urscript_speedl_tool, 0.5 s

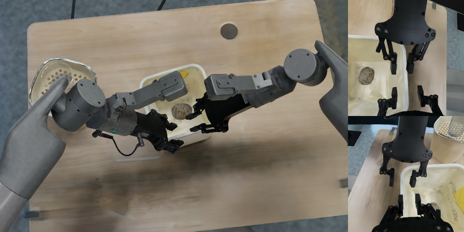R 46 899 246, -78 58 -25, -30 -1 95, 21. L -2 910 220, 65 76 0, 31 -27 -91, 38. Camera 1074, 0 96 28, 100 0 0

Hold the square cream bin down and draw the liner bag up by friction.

speedl(in_tool([-0.025, -0.002, 0.015, 0.00, 0.00, 0.00]), a=5) # right
rq_move(179) # right
speedl(in_tool([-0.018, -0.011, 0.046, 0.00, 0.00, 0.00]), a=5) # left
rq_move(123) # left
